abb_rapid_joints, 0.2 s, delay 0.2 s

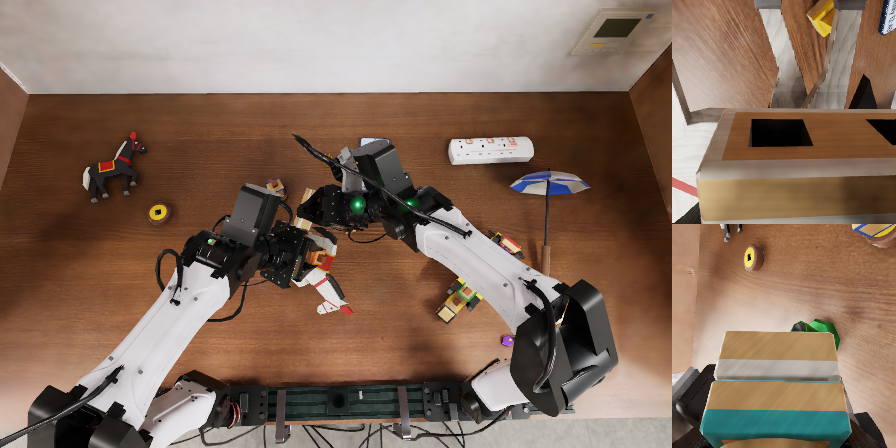R joints 31 94 69 -21 -36 43, 323 63 187, 18 79 -58, 15 -61 -78, 31. L joints -24 74 53 -39 27 -92, 251 56 156, 21 -59 -78, 82 -32 47, 31. Camera 14 29 860, 39 -2 -92, -2 -100 1
T_ROB_R: MoveAbsJ [31.2,94.4,69.1,-20.7,-35.6,42.7], vmax, fine, tool0;
T_ROB_R: g_MoveTo 31.1;
T_ROB_L: MoveAbsJ [-24.0,74.4,52.7,-39.2,27.2,-92.3], vmax, fine, tool0;
T_ROB_L: g_MoveTo 31.2;

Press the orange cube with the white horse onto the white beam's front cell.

T_ROB_R: MoveAbsJ [31.1,95.8,68.3,-20.2,-33.6,41.9], vmax, fine, tool0;
T_ROB_R: g_MoveTo 0.0;
T_ROB_L: MoveAbsJ [-24.0,74.1,53.0,-39.4,28.2,-92.0], vmax, fine, tool0;
T_ROB_L: g_MoveTo 0.0;
